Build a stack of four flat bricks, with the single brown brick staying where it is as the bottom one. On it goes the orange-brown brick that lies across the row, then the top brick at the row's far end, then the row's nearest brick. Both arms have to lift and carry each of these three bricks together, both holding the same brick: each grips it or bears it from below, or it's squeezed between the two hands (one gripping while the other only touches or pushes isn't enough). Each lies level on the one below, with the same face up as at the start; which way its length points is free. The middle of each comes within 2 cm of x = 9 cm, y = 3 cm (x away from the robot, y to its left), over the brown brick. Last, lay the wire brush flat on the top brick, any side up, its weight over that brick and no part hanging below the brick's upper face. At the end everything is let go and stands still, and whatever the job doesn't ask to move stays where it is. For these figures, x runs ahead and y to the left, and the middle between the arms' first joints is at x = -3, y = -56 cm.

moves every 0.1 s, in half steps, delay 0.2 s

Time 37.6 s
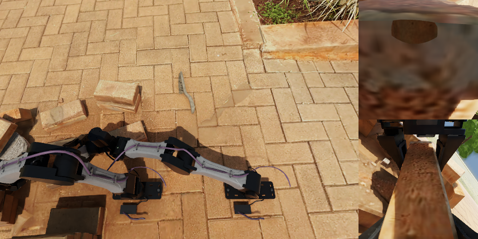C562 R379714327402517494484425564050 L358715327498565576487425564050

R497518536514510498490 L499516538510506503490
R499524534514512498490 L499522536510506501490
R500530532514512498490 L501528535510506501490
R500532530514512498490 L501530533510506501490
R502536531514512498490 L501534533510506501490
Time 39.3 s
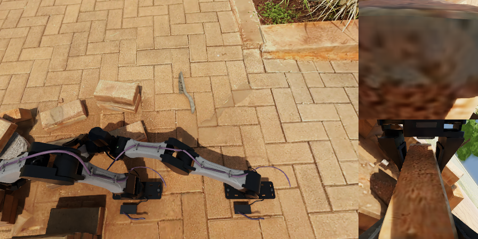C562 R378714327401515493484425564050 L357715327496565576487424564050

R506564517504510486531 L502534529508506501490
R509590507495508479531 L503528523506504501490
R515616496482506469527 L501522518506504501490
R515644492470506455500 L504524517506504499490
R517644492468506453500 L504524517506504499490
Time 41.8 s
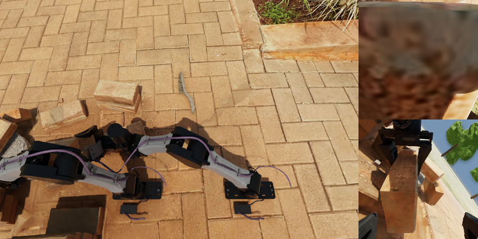C562 R395704330400506496493421561081 L357714328496566575490425565050

R519518497491496481500 L506504503
R519520497491496481500 L506506503
R519520495491496479500 L506506503
R515522494491496479500 L506506503
R513528496489498478500 L506506501
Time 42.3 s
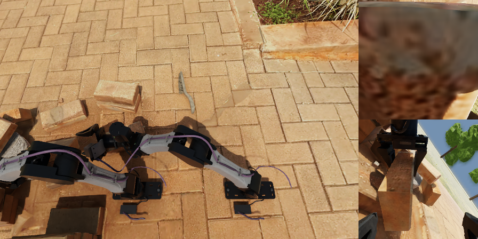C562 R398701330400505496493420560081 L357714328496566575490425565050

R511536495489498478500 L506506503
R509542495487498476500 L506506503
R509544495487498476500 L506506503
R509542495487498476500 L506506503
R506544497487498476500 L506506503
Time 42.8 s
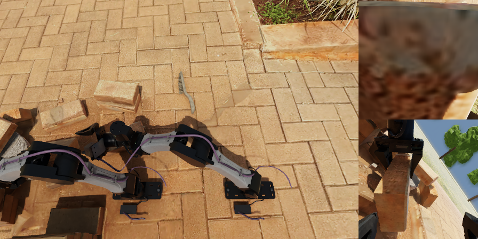C562 R398699330400504496494420559081 L357714328496566575490425565050

R506544497489498478500 L506506503
R504544499489498478500 L506506503
R504540499490500482500 L506506503
R502532498494500485500 L506506503
R502522498495500489500 L506506503
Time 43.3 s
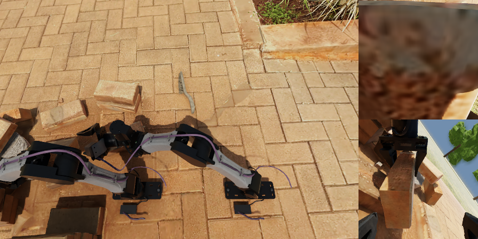C562 R399702330401510495489422562081 L357715328496566575490425565050

R500512498499500494500 L506506503
L506506503
L506506503
R498496500 L506506503
R498494500 L506506503
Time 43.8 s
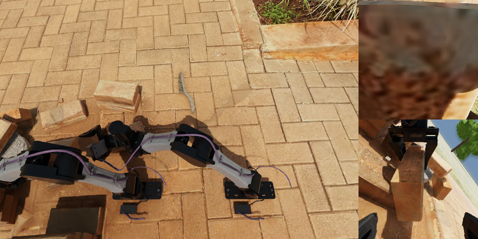C562 R400705330401515494485425564081 L357715328496566575490425565050

R498494500 L506506503
R498494500 L506506503
R498494500 L506506503
R498494500 L506506503
R498494500 L506506503
R498494500 L506506503
R498494500 L506506503
R498494500 L506506503
R498494500 L506504503
R500494500 L504504503503500496540
R500494502 L504504503502500498540
R500494500 L506504503503500496533
R500496500 L523496507506500487500
L528482504510502487500
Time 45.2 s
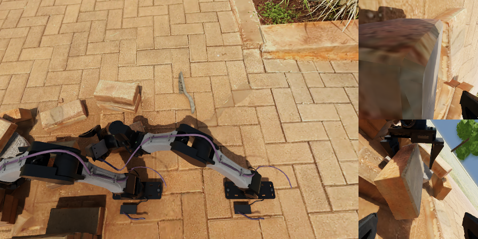C562 R400705330401515494485424563081 L354718326491569572494427568089

L529478498512502488500
L531480492512502488500
L534482487512502488500
L536482487514502486500
L538484489514502486500
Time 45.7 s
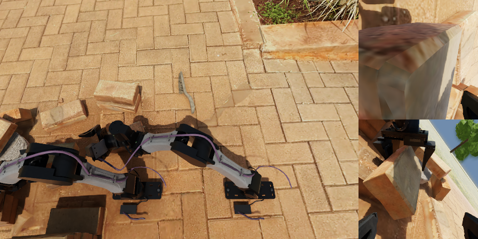C562 R399705330401514494485424563081 L353720323490569571495428569089

L539486483512502484500
L541490482510502483500
L542492478509500481500
L542494476509500479500
L544498474507500479500
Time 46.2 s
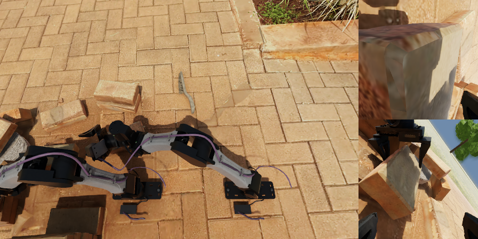C562 R399705330401514494485424563081 L353720321489567573498426567089

L544500472507498477500
L545496464505498477500
L548494458506498475500
L551470457506498475500
L548448458504496474500
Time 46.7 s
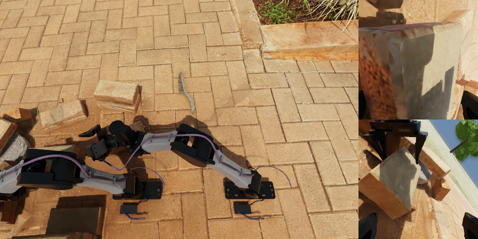C562 R399705330401514494485424563081 L353719317489566575501425566089

L554426477506500471500
L560410490506502469500
L564426501506502469500
L567450509509500467500
L569476510509498465500
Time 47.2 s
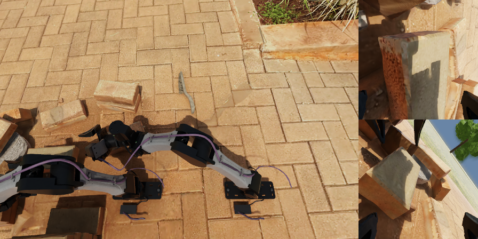C562 R399704330401514494485424563081 L351708309485566573503426568089

L563486509509498465500
L559486508508498469500
L557486508508498469500
L553486508508498471500
L547488509508498473500
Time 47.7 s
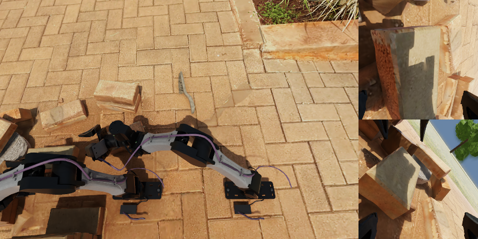C562 R399704330401514494485424563081 L354707309488567574500426567089

L541492510507500477500
L533494509507500481500
L527496508506500485500
L519496507504500488500
L512498504503500492500
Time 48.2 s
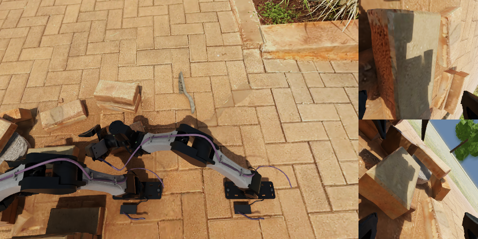C562 R399704330401514494485424563081 L358706310493566575493425565089

L506498503
hold
hold
hold
hold
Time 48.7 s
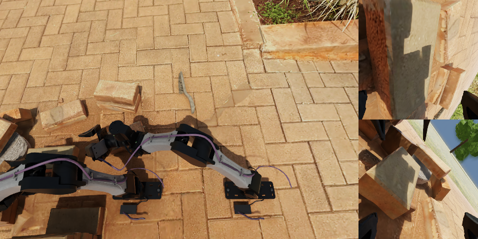C562 R399704330401514494485424563081 L360706310495565576491424564089

R530496504500500500508 L503492521503508508460
R557492508500500500508 L508486542508516517460
R571484510502500500505 L513480552509522521460
R570474532509502505500 L517480563513526524460
R568474546515504506500 L515480565513526524460
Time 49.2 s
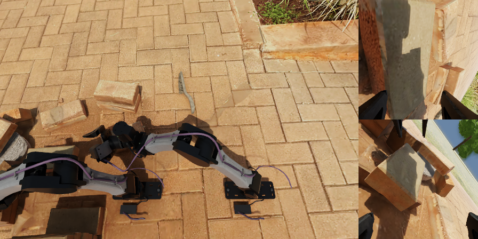C562 R407707329402518495483426565089 L361704313496563577497422563041

R566488550518504504500 L516484561513526524478
R563502555522506503500 L516484561514526526500
R559506557524506501500 L516486561514526526500
R557508556526506500500 L516486561514526526500
R556504558528506500500 L513490562514526526500
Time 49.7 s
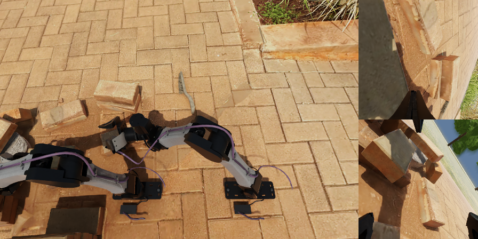C562 R421705340402518503487420558089 L364700325501557582518419556000

R556502560530504500500 L511494562514526528500
R556504560528504500500 L512496560514526526500
R556506560528504500500 L512500560514526528500
R558508559528506500500 L511500562516526529500
R557508556528504500500 L511504562516526527500
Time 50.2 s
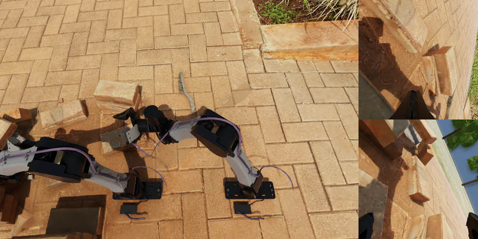C562 R433707354403519513489412546089 L367698337507550586537419545000

R556506558529504498500 L509502562516526529500
R556504558531504498500 L509506562516528529500
R556504558529504498500 L507510562514526526500
R557506556529504498500 L509514562515526524500
R557510556529506498500 L507518564515526524500
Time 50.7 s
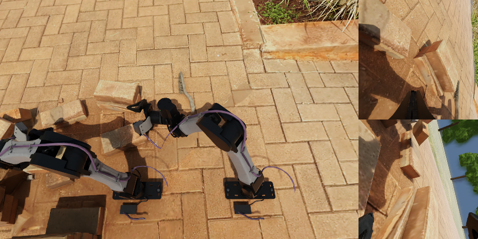C562 R446709368404518523490406532089 L371696348514545588556423530000

R557510556529504498500 L506522561515526522500
R557514556529504498500 L503522563515526522500
R556518558527504498500 L503518565517528525500
R553528554525504495500 L501514565516526527500
R539556550521504495500 L504512573518530531500
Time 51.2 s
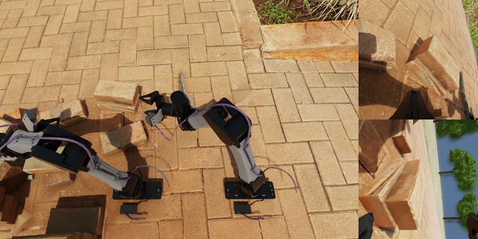C562 R459708383407513534492401514089 L374698361525540588570430512000

R526586548517502492500 L507514582520534533500
R501610535509500493500 L508514590521536535500
R483606524505498495500 L511518592523538536500
R478564511506496499500 L513524591523538536500
R485534506 L515528591523538536500
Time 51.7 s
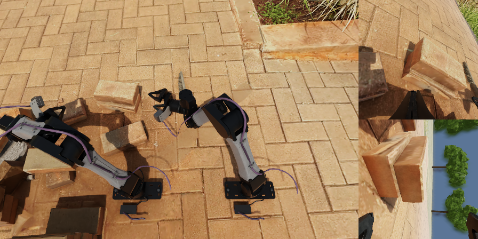C562 R463720390408513538489401507089 L377698375535537586582443491000

R492514503 L518540587522538533500
R492514503 L523548584522538533500
R494520501 L518544559517528523500
R494524501 L521552553515526520500
R494524499 L522558558515526522500
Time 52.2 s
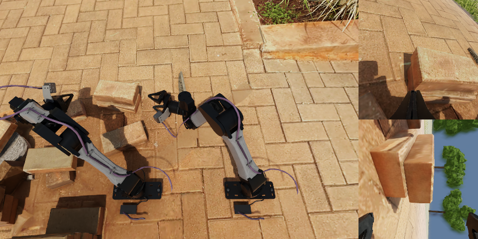C562 R462721392408511538490401504089 L381703392549535580586466463000

R497522495 L516550547512520518500
R497512495 L521560551512522518500
R496502497 L522566556511524520500
R496500497 L514556544510518516500
L520562543508518515500
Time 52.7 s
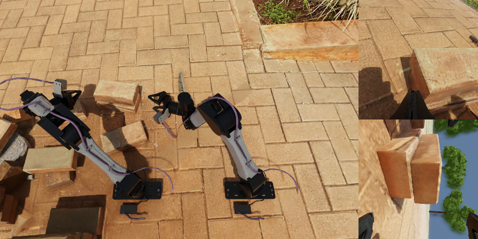C562 R462724392408512538489401504089 L384708400554535577584479450000

R498504498 L521562537506518513500
R500504498 L514562542508518515500
L512556530503514510500
L515554524501512508500
L513550520501510508500
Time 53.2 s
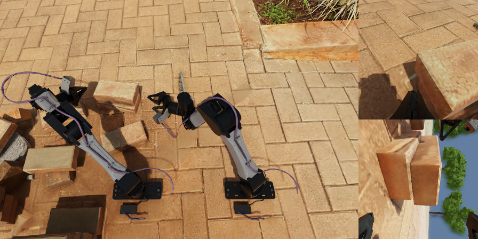C562 R462724392408512537489401504089 L387714409560535572579491439000

L509550521501510508500
L511554520499508506500
L512554518497508506500
L512552514495506503500
L510552518497508506500
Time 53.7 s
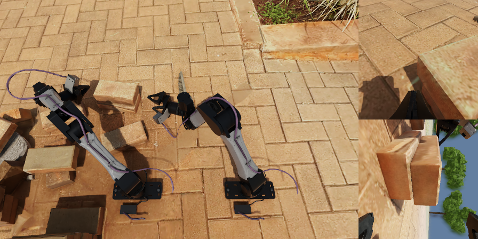C562 R462724392408512537489401504089 L388717412561535571576497436000

L510552516497506506500
L507550511495506503500
L507548505494504501500
L503546505492502501500
L506546501492500501500
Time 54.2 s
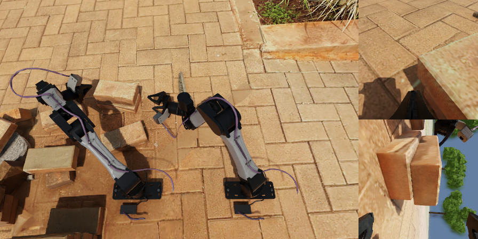C562 R462724392408512537489401504089 L389718414563535569574500433000

L504544503492500501500
L504544503492500501500
L504538503494500499500
L504530503
L502516500
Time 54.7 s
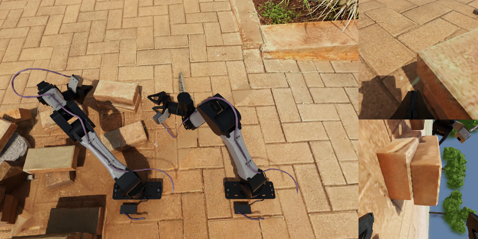C562 R462724392408512537489401504089 L390722414563537568574499433000

L500506500
hold
hold
hold
L519506497
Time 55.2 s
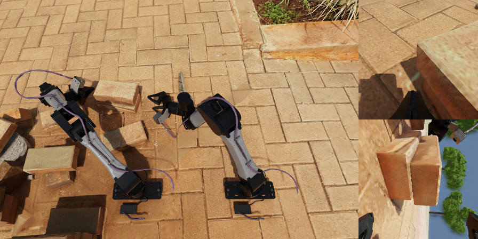C562 R462724392408512537489401504089 L390723414563538568574499433000

L539512495
L547500498500502498500
L541474510
L532468517506504501500
L534464515506504501500
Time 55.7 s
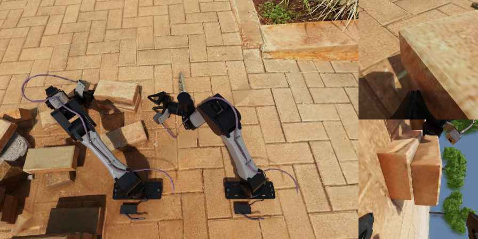C562 R462724392408512537489401504089 L395729413564537567574495433000

L546454517507508495500
L558444516510512489500
L568434518510514485500
L580424519511518481500
L590416519513520478500
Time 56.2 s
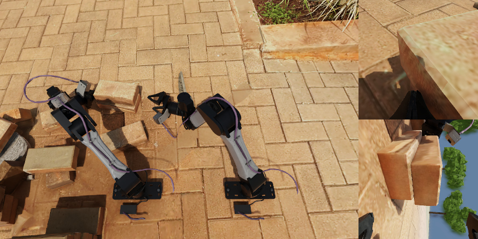C562 R462724392408512537489401504089 L395729413563537569575496434000

L600408518514522474500
L609408515514524474500
L615408512514524472500
L616408510514526472500
L614408510512526471500
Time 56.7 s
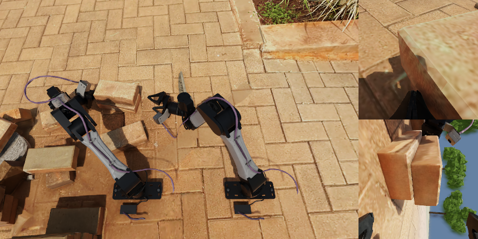C562 R462724392408512537489401504089 L395729413562536570576496435000

L614408510510528469500
L612408510510528469500
L612408508510528469500
L612408508510528469500
L612408508512528469500
L612408508512528469500
L610408507510528469500
L610406507510528469500
L610406507510528469500
L610406507512528469500
L610406505513526467500
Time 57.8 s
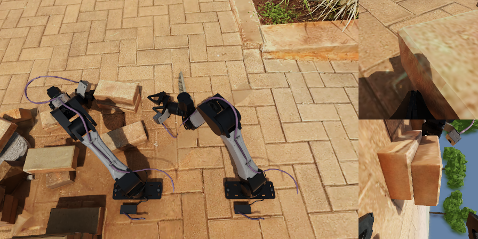C562 R462724392408512537489401504089 L395729413561537570576497435000

L500500500500500500500
hold
L506496501
L508496501
L499492504
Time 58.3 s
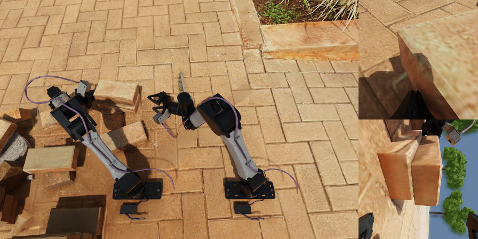C562 R462724392408512537489401504089 L395729413561537570576497435000

L489490507
L490482513505506495500
L494472517511510493500
L502466516514514490500
L510458514516516486500
L519454511516516484500
L527452508517516482500
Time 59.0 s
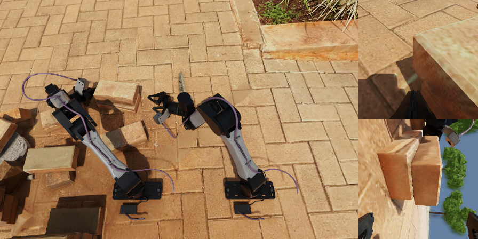C562 R462724392408512537489401504089 L392727417564534569573498432000

L526458504514512486500
L520468501510508489500
L515474496507506491500
L506476499507504495500
L504478501509504495500
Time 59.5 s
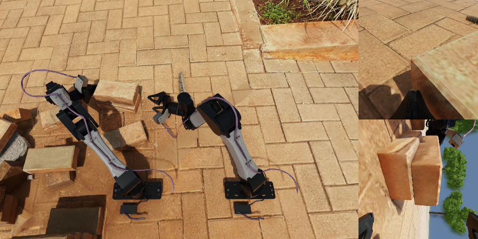C562 R462724392408512537489401504089 L395724418570528566569496428000

L504480499509502495500
L504484499506502497500
L502490498
L500488500
L498488502
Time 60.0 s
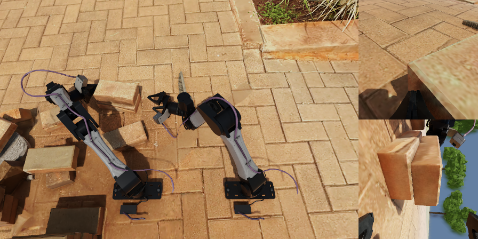C562 R462724392408512537489401504089 L396723418571524566568497427000

L498490502
L498492502
L498496502
hold
hold
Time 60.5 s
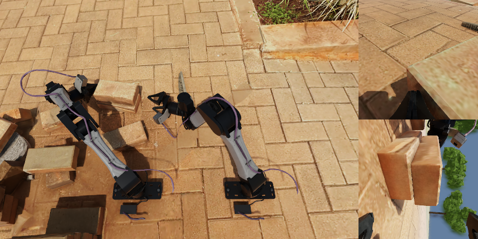C562 R462724392408512537489401504089 L396722418572524566568497427000

hold
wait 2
L504502499
L510506497498498500500
L519500497499500496500
L524482501501502494500
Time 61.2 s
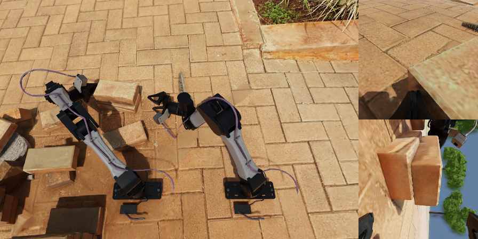C562 R462724392408512537489401504089 L396723418572524566568497427000

L538474503498506488500
L550466503497508481500
L562458505497510477500
L572452504498512473500
L578448505498514469500
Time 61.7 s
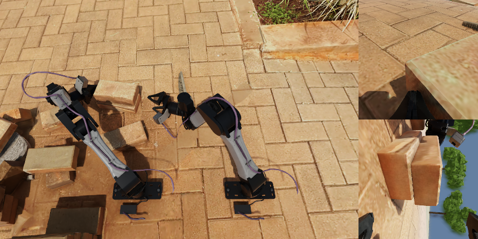C562 R462724392408512537489401504089 L396723418571523567569497428000

L584444504497516467500
L588440504497518465500
L592438505497518465500
L594438503499518464500
L596436505501518462500
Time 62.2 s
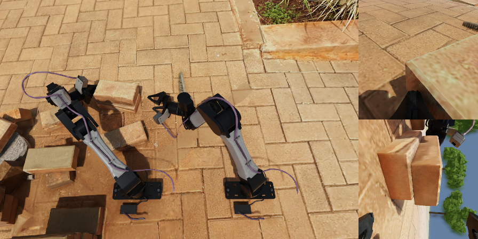C562 R462724392408512537489401504089 L397723417571525566569495428000

L601438502501518462500
L603440500501518462500
L607440497499518462500
L612442496497520461500
L616444494497520461500
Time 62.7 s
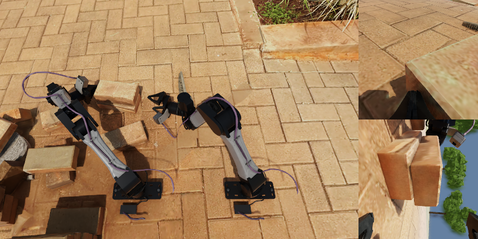C562 R462724392408512537489401504089 L397723417571523567569497428000

L620444493497520461500
L625446489495522461500
L629450488495522461500
L629450490497522463500
L631452486495524463500
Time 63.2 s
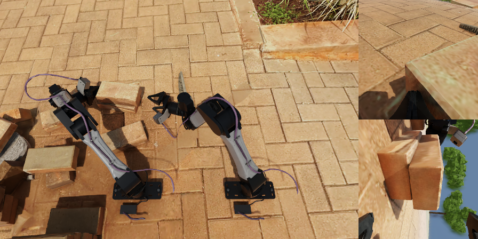C562 R462724392408512537489401504089 L400723415571522567570496428000

L626452492495524463500
L620454493497524465500
L622456491497524465500
L625458489495524463500
L620458491495524463500
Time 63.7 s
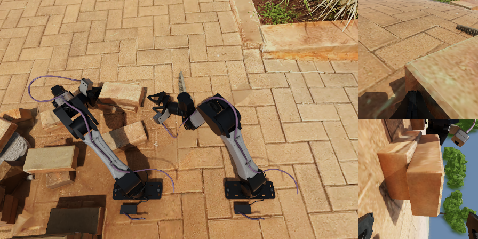C562 R462725392408512537489401504089 L404722413571522567570496428000

L622458491493526463500
L623458489493526463500
L620458491495526463500
L620460491493526463500
L618460492493526463500
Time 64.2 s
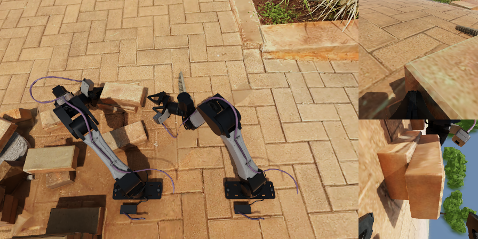C562 R462724392408512537489401504089 L405722413570522568570496429000

L616460492493526463500
L616460492493526463500
L616460492493526463500
L616460492495526465500
L616460492495526465500
R490500501 L590468494496520471500
R482500499500498500500 L563476495497516479500
R474502500500496500500 L539486497498510488500
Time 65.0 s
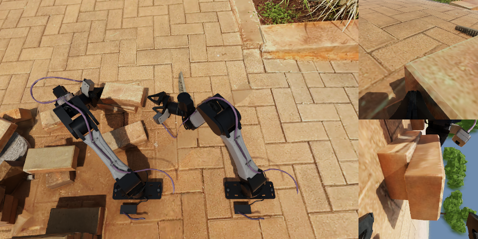C562 R462724391408512537489401504089 L405722413570521568570496429000

R465502501498494500500 L514494500499504494500
R465510501498494500500 L503480492496496487500
R468516500496494497500 L492466483492488483500
R468520500494494497500 L490446470487480476500
R468518500495494495500 L487426462484474469500
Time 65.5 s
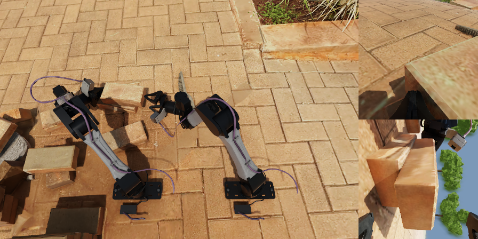C562 R457723392407510535491400502089 L405722412569522568571493430000

R468516500494494497500 L495428463483470465500
R469516502495496495500 L500438468483468463500
R471518502495498495500 L508454473483466463500
R473518504493498495500 L509464477483466463500
R473516506495498495500 L503468482484462469500
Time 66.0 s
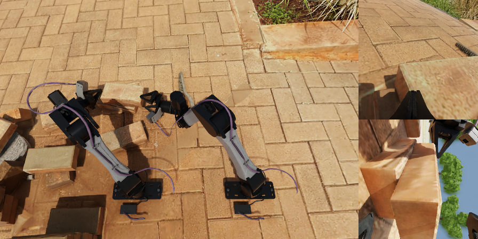C562 R452723392406510532490400502089 L406714403560519578578467447000

R473514508494500497500 L496468485484460471500
R481514505494500497500 L491472495490468482500
R483516504495500495500 L488472496492470487500
R483514506495500495500 L490474497493470489500
R481512507495500495500 L495480489491470489500
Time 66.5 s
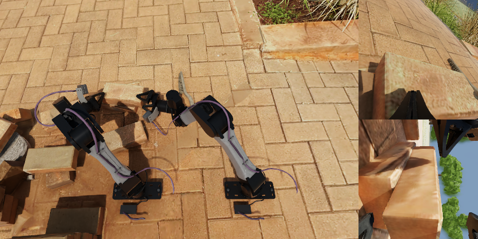C562 R448723393406510531490401502089 L409711398549518585576444468000

R483512506494500497500 L495480495495476493500
R485514504494500497500 L492482497497478495500
R485516504495502495500 L495484495495476493500
R483516504495502495500 L497486490493476491500
R483512504 L497482492493476491500
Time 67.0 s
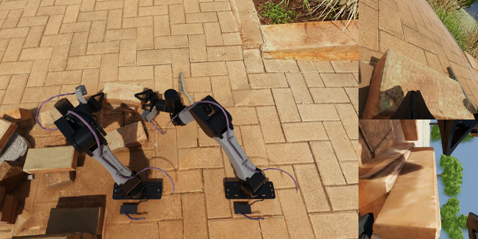C562 R446723393406510531490401502089 L410710396542520588574436479000

R485512504 L492482497498480498500
R491514505 L490486501502484502500
R494516503 L492490503503488506500
R494516503 L492490503503490506500
R494516503 L492490503505492509500
